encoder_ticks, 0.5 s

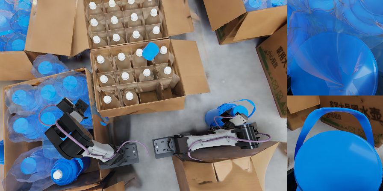R joints -90 151 43 87 -31 -17, 86 -584 395, 52 -80 -32, -82 -57 9, 90. L joints 35 111 40 9 -3 -5, 291 367 418, 35 31 -88, 66 -76 -1, 86. Camera 83 -5 1397, 22 -4 -97, -18 -98 0
1023,3765,2535,3032,1691,1855,90,2451,3314,2501,2151,2016,1994,86

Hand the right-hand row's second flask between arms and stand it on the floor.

1041,3407,2385,2713,1578,1767,90,2451,3059,2664,1742,2020,1996,44
